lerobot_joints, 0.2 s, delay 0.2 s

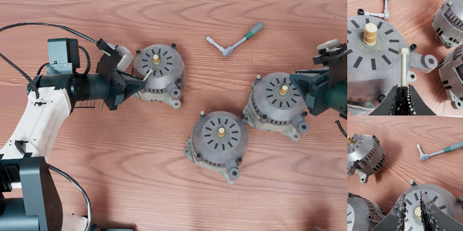R joints -9 73 53 -24 -46 -15, 347 -193 227, 62 62 -49, 55 -78 -29, 16. L joints 4 92 59 -31 54 35, 355 150 165, 34 -76 -55, -76 -57 32, 3. Camera -3 1 921, 35 8 -93, 5 -100 -7
{"right_j1.pos": -9.5, "right_j2.pos": 73.4, "right_j3.pos": 53.2, "right_j4.pos": -24.2, "right_j5.pos": -45.8, "right_j6.pos": -15.2, "right_grip.pos": 17, "left_j1.pos": 4.0, "left_j2.pos": 92.1, "left_j3.pos": 59.1, "left_j4.pos": -31.1, "left_j5.pos": 53.6, "left_j6.pos": 35.0, "left_grip.pos": 3}

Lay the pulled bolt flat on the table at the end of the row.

{"right_j1.pos": -11.5, "right_j2.pos": 79.0, "right_j3.pos": 60.3, "right_j4.pos": -31.3, "right_j5.pos": -50.6, "right_j6.pos": -30.0, "right_grip.pos": 17, "left_j1.pos": 12.7, "left_j2.pos": 92.3, "left_j3.pos": 64.0, "left_j4.pos": -40.9, "left_j5.pos": 48.7, "left_j6.pos": 42.0, "left_grip.pos": 0}
